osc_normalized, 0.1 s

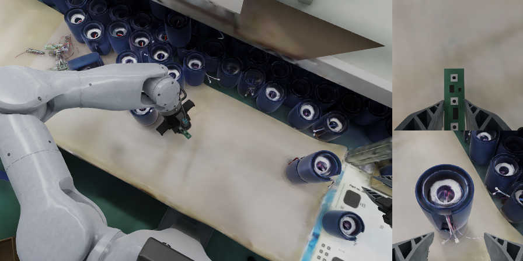R 390 -355 305, 26 56 -79, 91 -42 0, 40. L 341 167 105, -10 -31 -94, -95 32 0, 16. Camera 153 19 1008, 22 11 -97, 45 -89 0

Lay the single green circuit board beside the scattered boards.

[0.000, 0.000, 0.000, 0.000, 0.000, 0.000, 0.02, -0.038, 0.155, 0.052, -0.003, 0.001, 0.154, 1.00]
